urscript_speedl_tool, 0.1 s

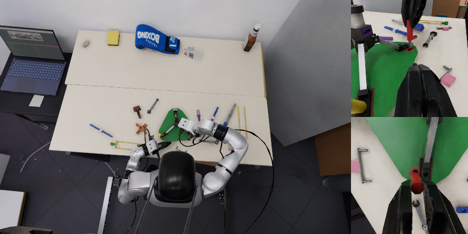R 92 1000 265, -23 97 11, 43 0 90, 12. L -19 1019 216, 94 9 34, 34 -1 -94, 0. Camera 1079, 1 94 33, 100 -1 0

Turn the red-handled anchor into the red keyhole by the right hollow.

speedl(in_tool([-0.008, -0.007, 0.021, 0.00, 0.00, 0.00]), a=5) # right
rq_move(255) # right
speedl(in_tool([0.000, 0.000, 0.000, 0.00, 0.00, 0.00]), a=5) # left
rq_move(255) # left
